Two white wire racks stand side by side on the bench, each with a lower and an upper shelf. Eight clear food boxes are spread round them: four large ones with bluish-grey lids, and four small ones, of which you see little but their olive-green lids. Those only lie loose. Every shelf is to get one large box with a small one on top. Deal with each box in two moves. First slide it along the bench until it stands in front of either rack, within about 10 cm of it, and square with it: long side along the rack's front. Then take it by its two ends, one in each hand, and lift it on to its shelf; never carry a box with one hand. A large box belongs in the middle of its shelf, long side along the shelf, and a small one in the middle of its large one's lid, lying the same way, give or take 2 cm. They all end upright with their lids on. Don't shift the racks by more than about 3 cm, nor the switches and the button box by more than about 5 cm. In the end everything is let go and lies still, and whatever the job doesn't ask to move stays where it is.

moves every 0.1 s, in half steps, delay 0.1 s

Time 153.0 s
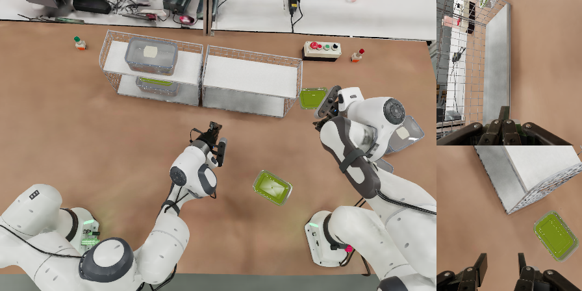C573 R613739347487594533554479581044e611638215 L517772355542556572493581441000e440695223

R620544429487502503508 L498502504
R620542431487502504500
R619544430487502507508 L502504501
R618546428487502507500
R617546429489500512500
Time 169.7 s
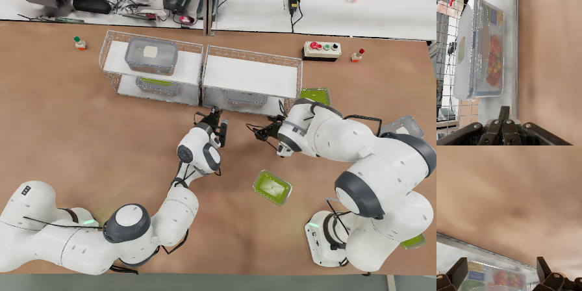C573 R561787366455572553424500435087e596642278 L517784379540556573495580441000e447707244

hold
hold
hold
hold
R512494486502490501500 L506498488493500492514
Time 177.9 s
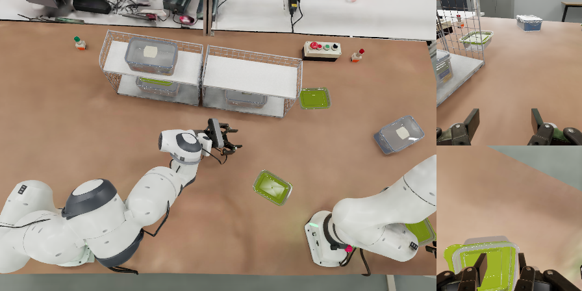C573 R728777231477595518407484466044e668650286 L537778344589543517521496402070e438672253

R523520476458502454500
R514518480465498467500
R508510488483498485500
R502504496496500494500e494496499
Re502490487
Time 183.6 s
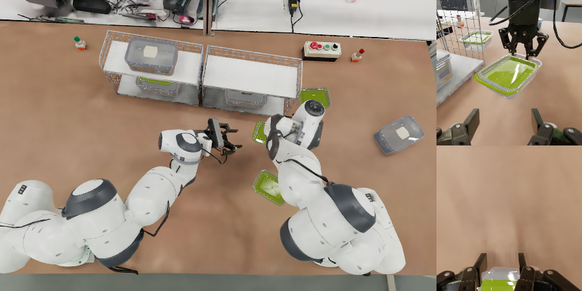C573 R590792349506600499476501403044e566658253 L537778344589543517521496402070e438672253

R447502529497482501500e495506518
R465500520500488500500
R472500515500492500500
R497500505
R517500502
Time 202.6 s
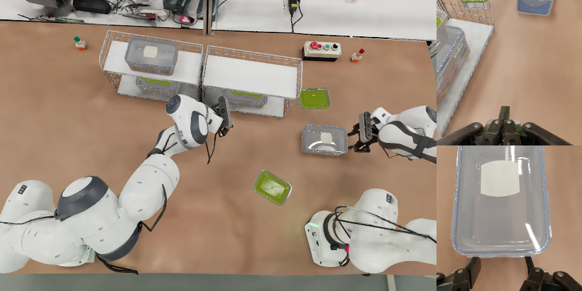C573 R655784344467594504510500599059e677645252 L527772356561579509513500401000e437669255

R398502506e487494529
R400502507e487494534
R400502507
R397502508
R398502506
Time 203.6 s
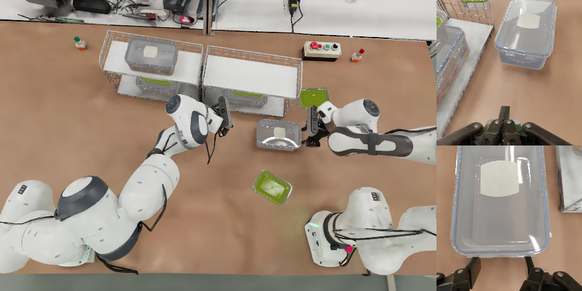C573 R602784349467594504510500599059e664642274 L527772356561579509513500401000e437669255

R428504506
R440504503
R459502501498504499500e482502522
R469502500
R495502497
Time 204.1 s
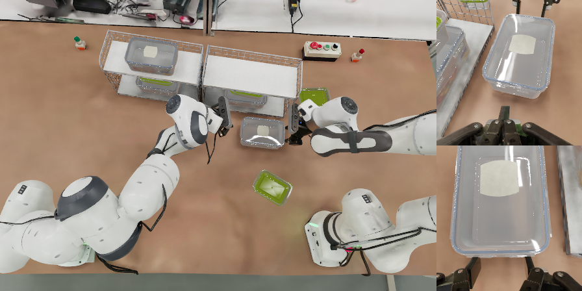C573 R588784350467594504512500599059e658642282 L527772356561579509513500401000e437669255

R513504493500502500500
R527518491502502510487
R527528491502502519487
R513536491502500523483
R504534497503500521493
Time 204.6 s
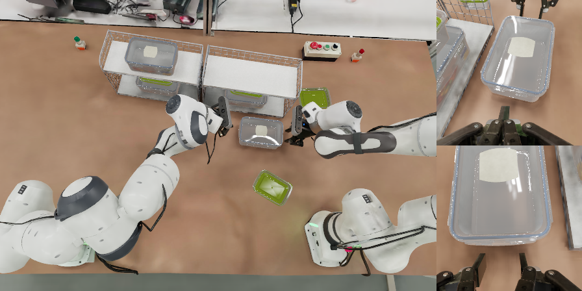C573 R592789349458590505513501599046e664646283 L527772356561579509513500401000e437669255

R494518499502500510493
R496506500
hold
R500500496
R500502496
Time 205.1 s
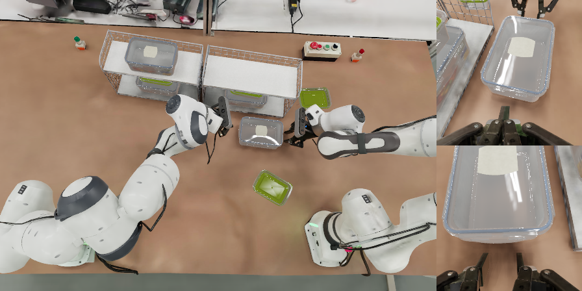C573 R591791350454588506513500599039e671651286 L527772356561579509513500401000e437670255

hold
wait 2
R500500496 L503510499
R500500496 L506522501
R498496495 L515546501
R496494494 L522562505
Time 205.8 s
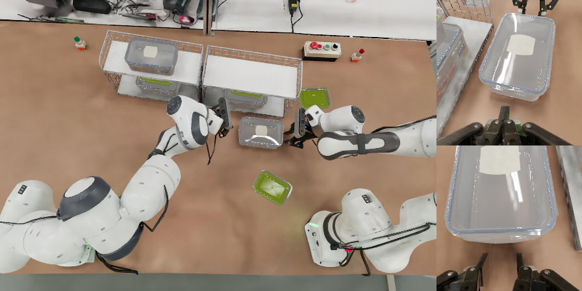C573 R591791349454588505513501599039e671651286 L528776355561579508513500401000e438673256

R495494493502498501500 L528566507
R492496494 L529560508500498500500
R486500502 L532534507
R476500508 L531518509
R472502511 L528502507
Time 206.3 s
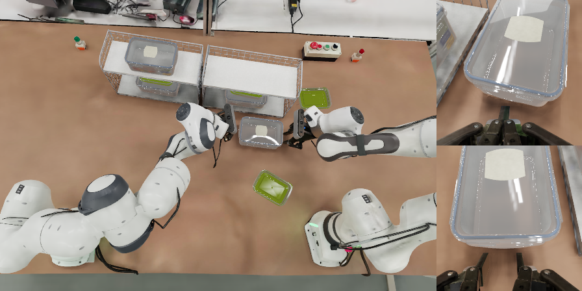C573 R588790349453588506512500599039e670650286 L536789356561579508514500401000e443683259

R478502509 L522502505
R487502504 L515502501
R486500502 L517500497
R482488500 L515490497
R482478500 L515480497
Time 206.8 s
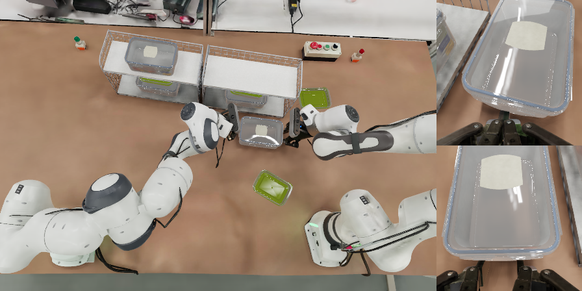C573 R586791350454589506512500599039e667650287 L537789357560580509515500401000e443684260

R472442502 L506444496
R467414499 L501410494
R454386497 L488378492e474430471
R451376495 L484370492e469430468
R447368498 L481370493
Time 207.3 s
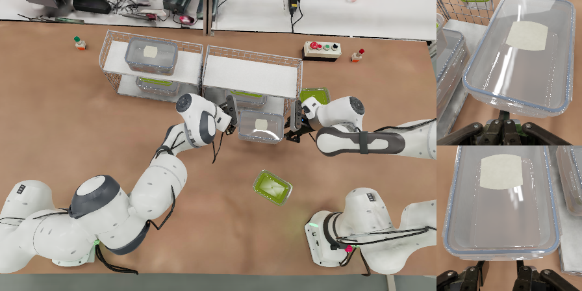C573 R581771351455589506513499599039e669645275 L533769359560580510515501401000e438673257

R448366496 L483370494499504497500
R448368496498500504500 L483370494
R448370496 L483374494
R455394495 L488398492
R460414495 L496418491
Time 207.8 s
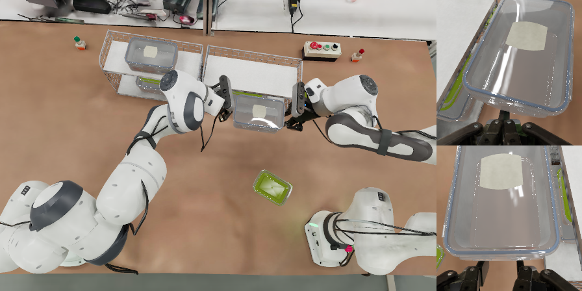C573 R572740352455589506513500599039e673643262 L524738360560580509514501401000e430659252

R471456494 L507458490
R479480494 L513484491
R483494494 L518498491
R482492495 L517496493
R481492497 L517492493
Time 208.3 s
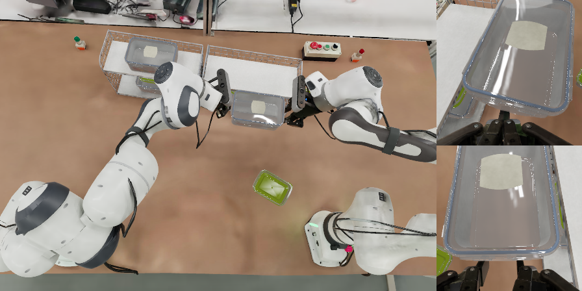C573 R571736352455589505513501599039e673643261 L523734360559580509513501401000e427656252

R481492497 L517492493
R481492497 L517492493
R481492497 L517492493
R481492497 L517492493
R481492497 L517492493
R481492497 L517492493
R481492497 L517492493
R481492497 L517492493
R482492513 L518492509
R481492528 L517492524
R481492569 L514492565
R478492596 L512494591
R478492617 L513494612
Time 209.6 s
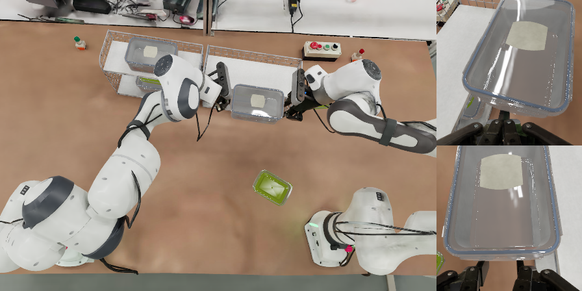C573 R570735364454589506513500599039e668643269 L522733372560580509514501401000e429660260

R481492616 L513496612
R485496609 L517496603
R487500601 L518498597
R490508582 L521504578
R492514568 L524510564
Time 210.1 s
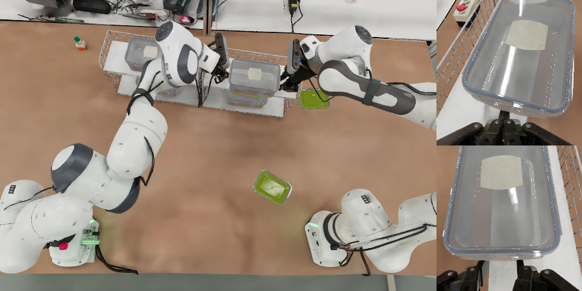C573 R570736391454589506513500599039e659645286 L522735399559580509514501401000e432671281

R493518544 L523514539
R492518529 L521512524
R487512512 L517506506
R487508504 L516504499
R489504499 L513498497
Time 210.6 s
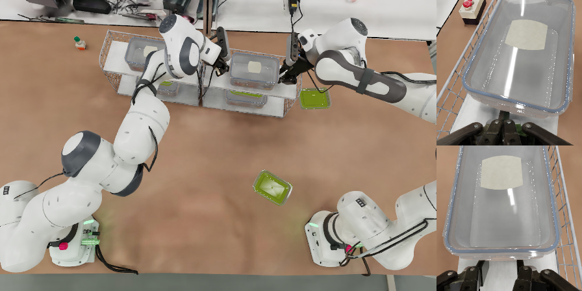C573 R571741397455589505513501599039e658649294 L523739405559580508513500401000e432679290

R489500499 L508498497
R502498496 L496498498
R513496496 L484496501
R534484490 L466482501
R547472488 L452468502
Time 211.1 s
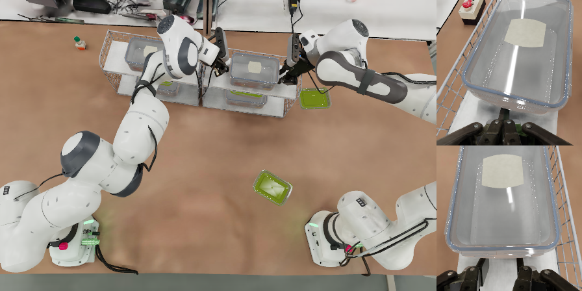C573 R574740397454588506513500599039e659648292 L520739405561579508513500401000e431676289

R540456482 L455454495
R526448480 L467448490
R510462485 L484462492
R507482490 L491482495
R502500496 L496500500
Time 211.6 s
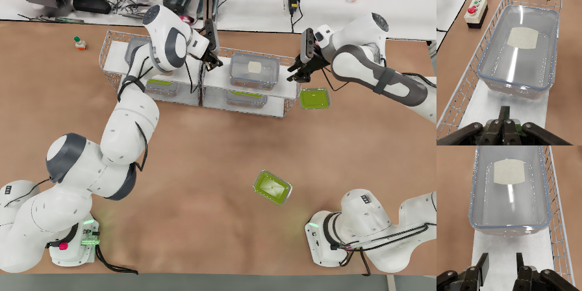C573 R580731394454588506513500599039e661645285 L514729404561579508513500401000e429670286

hold
hold
hold
hold
hold
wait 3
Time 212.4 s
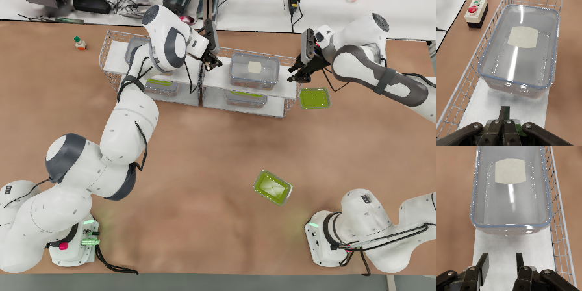C573 R580731394453588506512500599039e662645284 L513729404561579508513500401000e428667284

hold
R501502480502492496500 L486492493
R501506462504482493500 L469482486
R503522419504462484509 L429468464499504493514
R506534391506448479509 L402462446498508486508
R505552375506446474517 L379478429497514483517
R508560378508448475509 L378492427501516485508
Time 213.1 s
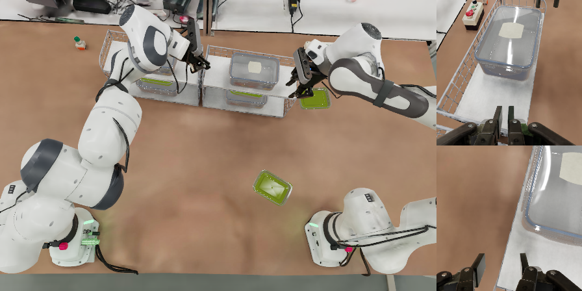C573 R580737372466594495476497597051e663643278 L495723395567574504507499400010e421655277

R505572379507450477516 L382522431500516496519
R505574384508454479508 L383540434499514502510
R506578386508456479515 L391558445500514504516
R506580386506458479507 L396570449500512500508e478484491
R506580391507458477510 L402584459499510493509e487494512
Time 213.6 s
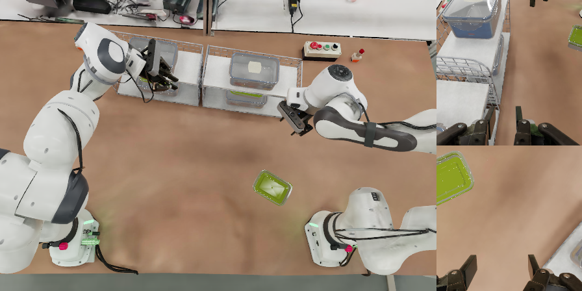C573 R581757341489599490436501577075e663640271 L465735379568573494494498400036e409643272

R507580394507460477500 L409590467499508484500
R508582392506462479500 L414598479500508478500
R508580392506464479500 L417602482499508475500
R506568409505476485500 L422608490501504480500
R503556423503486490500 L428614492501502485500
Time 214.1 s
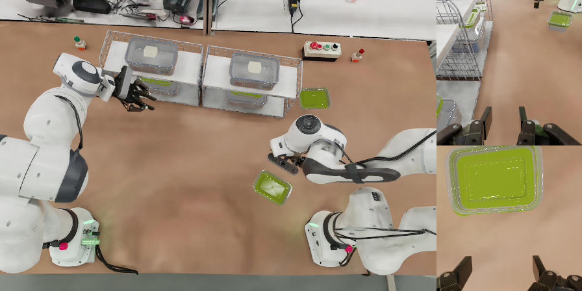C573 R583777312510599494415512552079e657637269 L442761371578561488486499401038e408647283

R504530462502494496500 L445598497502500492500
R504514484 L454578501
L476538508
L492512507e512520513
L500498509e510510503
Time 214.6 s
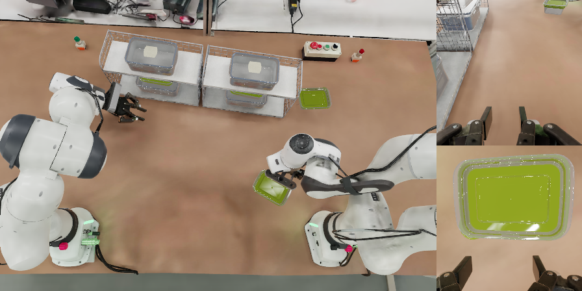C573 R583781307511599495414513550079e652635269 L432778370580559488486500401038e412657295

L499500506
L499500506
L499496506
L499496506
hold
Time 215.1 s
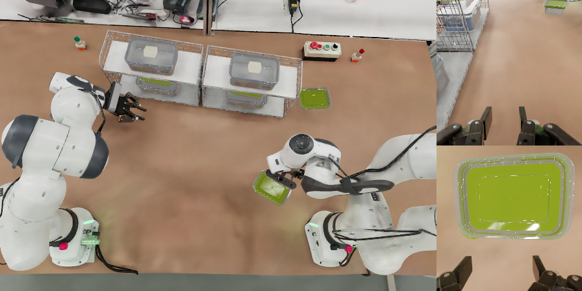C573 R583781307512599495414513550079e651635269 L432778370580559489486500401038e412657295

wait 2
R499510502
R499520502
R495542502
R493558501500502500500
R488554492
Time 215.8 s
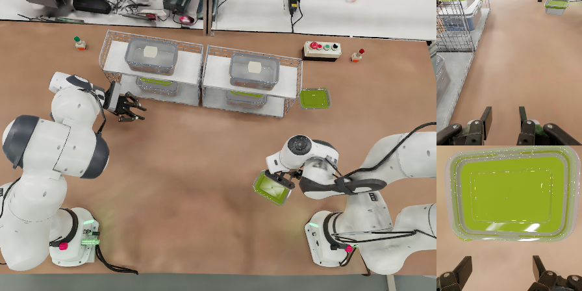C573 R584788307512599495415513551079e642633270 L432778370580559489486500401038e413658295

R482540482503502499500
R480518460501510498500
R483506453503518499500
R482496444504530497500
R485496441505540496500
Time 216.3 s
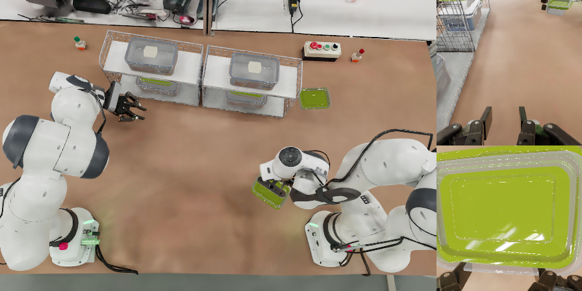C573 R579793299513599496423513562079e625631268 L432778370580559489486500401038e413658295

R483496442506542492500
R478498442506544492500
R473498443505544496500
R469498446505544496500
R466500449506544496500
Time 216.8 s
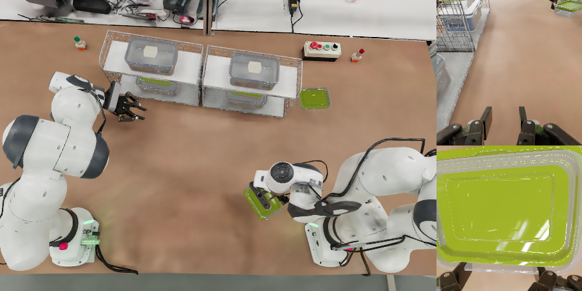C573 R574793285517598495455512588079e623631266 L432778370580559489486500401038e413658295

R461502449508544497500
R455502452510544498500
R454504454507542499500
R448504460508542502500
R444504465508544506500
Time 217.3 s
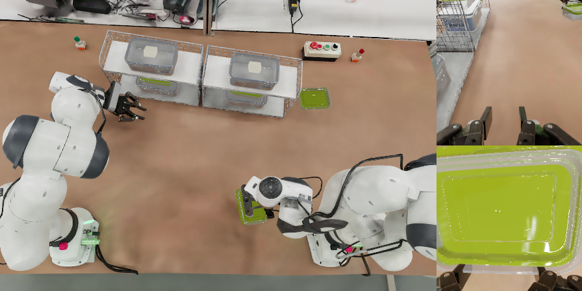C573 R562793273516599496494505600079e614631259 L432778370580559489486500401038e413658295

R443502471507544508500
R441502474504544509500
R439502483504544506500
R437502483504542506500
R437502488504542505500
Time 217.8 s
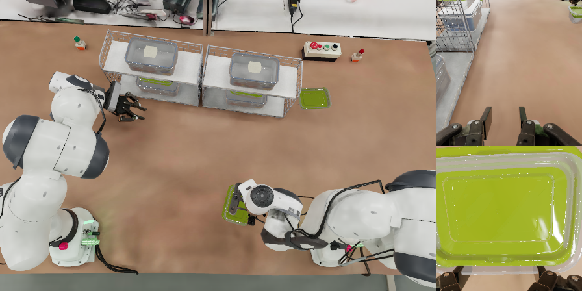C573 R547794268508600496534501594079e605633250 L432778370580559489486500401038e413658295

R437500492504544505500
R440502499503544504500e464516475
R438500502501544503500e463516481
R439500514498544499500
R435500518498542499500
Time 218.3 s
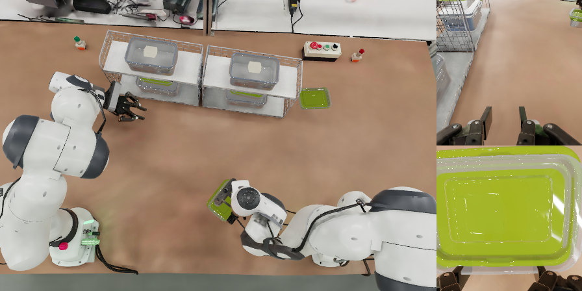C573 R531794269504600497569500573079e594637242 L432778370580559489486500401038e413658295

R432502537498530499500
R434502554500520500500
R436500573498510499500
R435500575
R437502576
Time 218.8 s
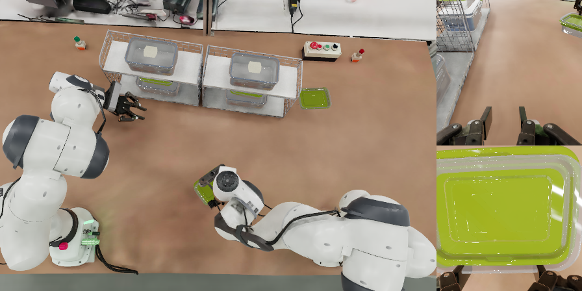C573 R515794284504600496580499560079e582644241 L432778370580559489486500401038e413658295

R434502576e451536531
R435500575e454536537
R436500577
R436500577
R431502573
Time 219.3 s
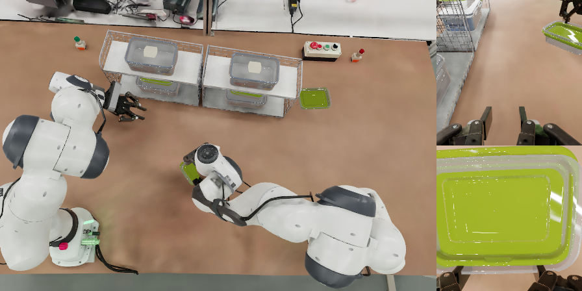C573 R500794305504600497580499560079e570655248 L432778370580559489486500401038e413658295

R432502575
R433500578
R433498578
R432500575
R433500569499504502500
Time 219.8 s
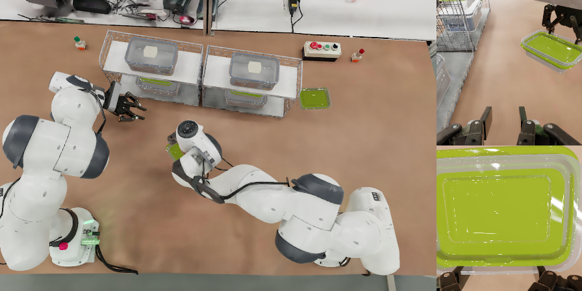C573 R484794326504600497580499560079e560669259 L432778370580559489486500401038e413658295

R433500565498510504500e478562561
R434500550498524504500e483556552
R438498542500534504500
R443498536502540505500
R443498532501544507500
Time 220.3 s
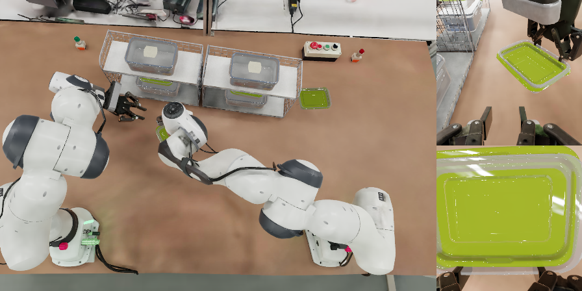C573 R469795339499600497592502539079e555683270 L432778370580559489486500401038e413658295

R453498539501544507500
R455498544501542507500
R459498544504540506500
R462498544504538506500
R469496538502534505500
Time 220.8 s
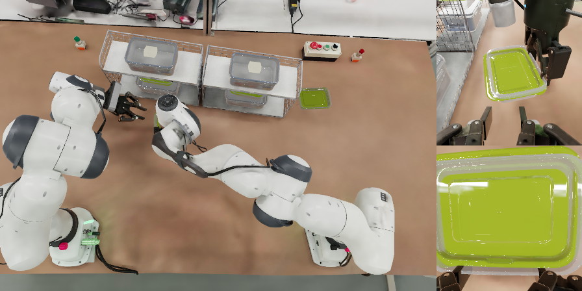C573 R459795351493600502600507501079e554694276 L432778370580559489486500401038e413658295

R476496533502528505500
R483496516501518503500
R486498497502510501500
R489498478
R491496469
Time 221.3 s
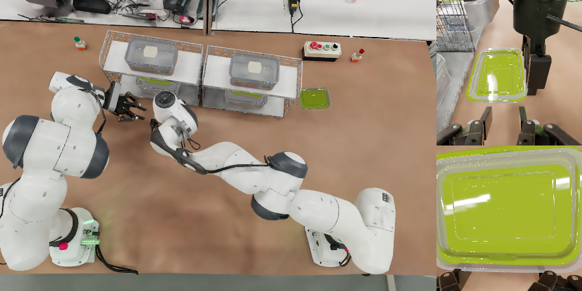C573 R455795354492600504599509486079e554700280 L432778370580559489486500401038e413658295

R495496475
R498494486
R499496497
hold
R497496496
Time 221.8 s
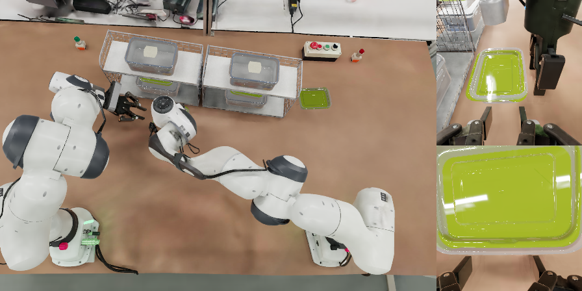C573 R455795351492600505599508486079e553698277 L432778370580559489486500401038e413658295

R497496496
R497496496
R497498496
R497498496
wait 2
R496498498
hold
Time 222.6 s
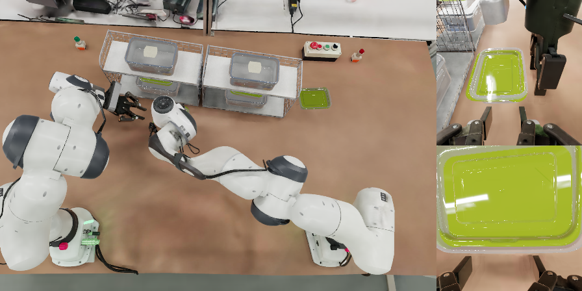C573 R454794351492600504599509486079e553697275 L432778370580559489486500401038e413658295

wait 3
R504484500504494500500
R512470499511488501500
R531436500526476502487
R547418499539464502487
R563420503549456505467
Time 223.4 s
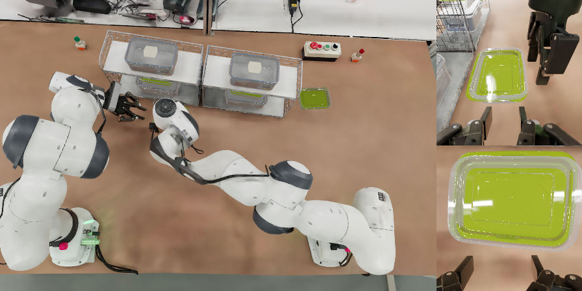C573 R458783352488597519599511505066e554685267 L432778370580559489486500401038e413658295

R569438510554452509477
R572466526554452514460
R571480527549452514465
R561496526538456513460
R550502525530460511469
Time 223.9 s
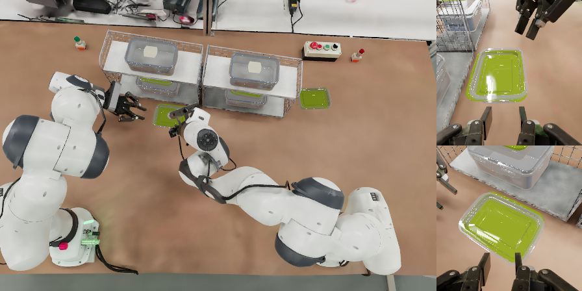C573 R474773357464579549586507551026e564664260 L432778370580559489486500401038e413658295

R543510526523460507474
R538516522520460506484
R539522516513460505494e577498636
R539524516511460505500e576506620
R528518507504474505500
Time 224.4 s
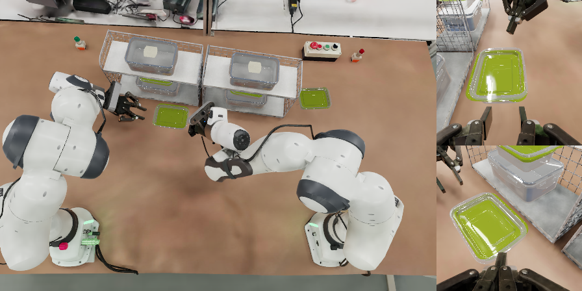C573 R485777363446570546564500577000e577660286 L432778370580559489486500401038e413658295

R511512501501488503500
R487498486
R488496489
R503498504
hold
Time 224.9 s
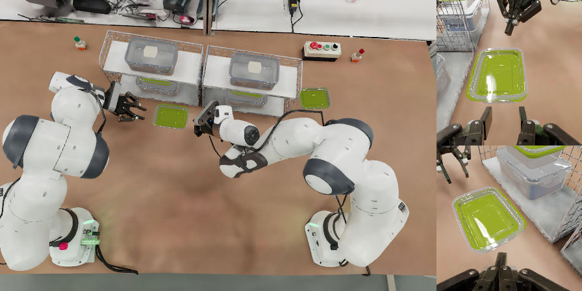C573 R486779364443570543561500580000e582661294 L432778370580559489486500401038e413658295

R497500496
R497500496
hold
hold
R497508501 L504510500
R495518504 L510520503
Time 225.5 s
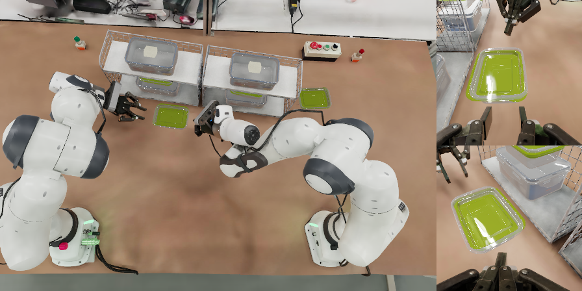C573 R486779364443570543560500580000e582662295 L432778370580559489486500401038e413659296

R488542510 L521544506
R484558514 L528560512500498500500
R477554518 L531556514
R474538520 L534542513
R470514519 L533518510
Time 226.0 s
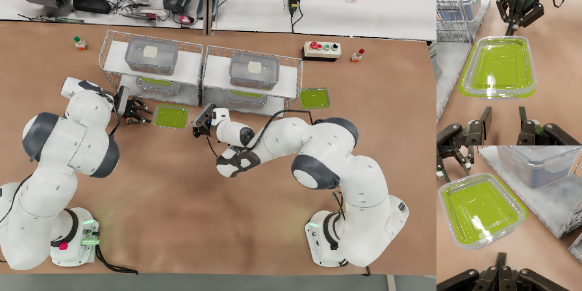C573 R482791366442570543560501580000e578670298 L439790372580559489487500401038e418666298

R470508514 L529508508
R476502508 L522502505e515510492
R479502505 L520500501e517508489
R489498503 L513500497
R489494503 L511492497
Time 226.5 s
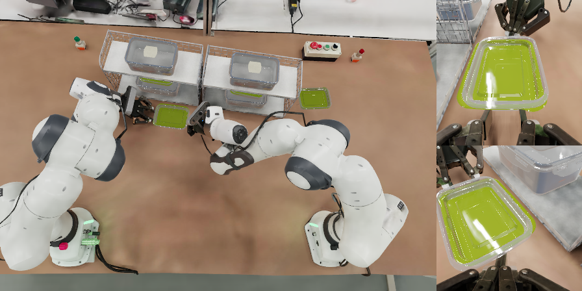C573 R478792368443570543560500580000e576673298 L444791373580560490487500401038e420667297

R486466502 L505464498
R484442501 L504442497
R476404499 L495402497
R470386498 L488384496
R465374498 L484372496e469434451
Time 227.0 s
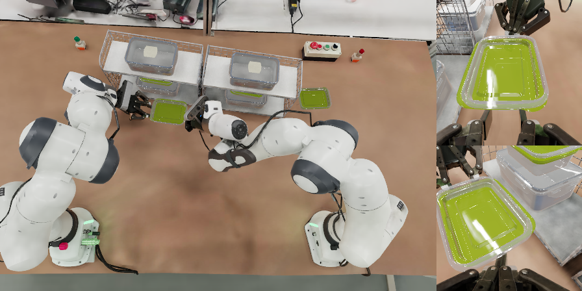C573 R474775370443570543560500580000e578665293 L440775374580560490488500401038e416659292

R468376497 L486372497e468440448
R468380497 L488376496
R467378499 L486376497
R462376499 L481372497
R465376498 L483374498
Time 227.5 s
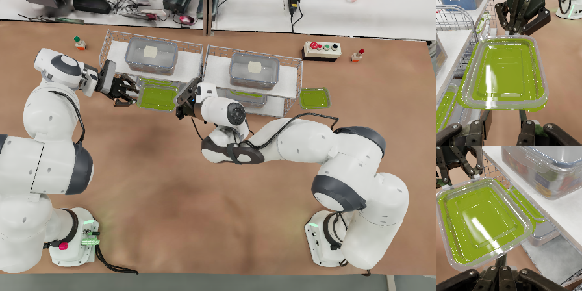C573 R468743370443570543560500580000e584651283 L434742375580559490488500401038e406645280

R467384499 L485380499
R467388499500502500500 L487384500
R472418497 L492416498
R479446496 L496444498498502499500
R487482498 L505480498
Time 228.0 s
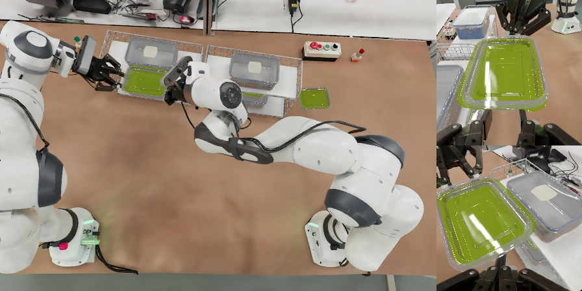C573 R463719371444570544561500579000e587646276 L429718375580559490487500401038e399637272

R489494499 L508492497
R490500497 L511498497
R490498497 L511498497
R490496497 L510498498
R490496497 L510498498
R490496497 L510498498
R490496497 L510498498
R490496497 L510498498
R490496497 L510498498
R490496497 L510498498
R490496497 L510498498
R490496497 L510498498
R489496512 L509498513
R488496528 L508498529
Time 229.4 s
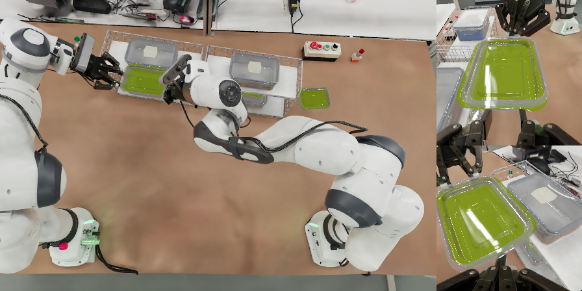C573 R462719372444570544561500579000e587647278 L429717376580560490487500401038e398638275

R485498569 L505498570
R481498594 L503500596
R480498613 L502498615
R479498613 L503502614
R485500600 L507504605
